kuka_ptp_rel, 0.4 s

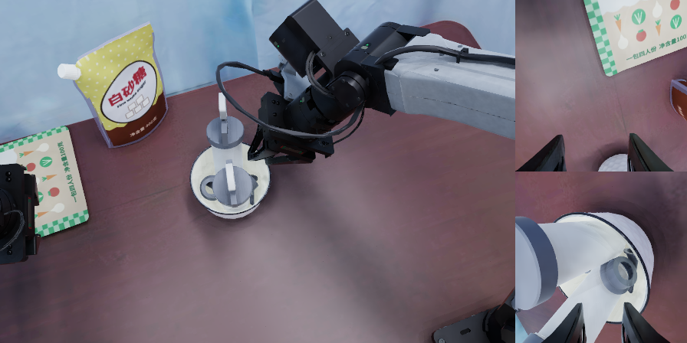R joints 25 101 72 -39 -26 49, 328 -73 115, 12 54 -84, -27 -79 -55, 27. L joints -14 89 76 -63 0 -90, 317 231 164, 24 -7 -97, 94 -23 24, 41. Camera 49 37 710, 39 -14 -91, -34 -94 0

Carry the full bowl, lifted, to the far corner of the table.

R: PTP_REL {A1 -1.18, A2 5.83, A3 10.19, A4 -13.66, A5 -0.30, A6 2.22}
R: GRIP(22.0)
L: GRIP(39.8)
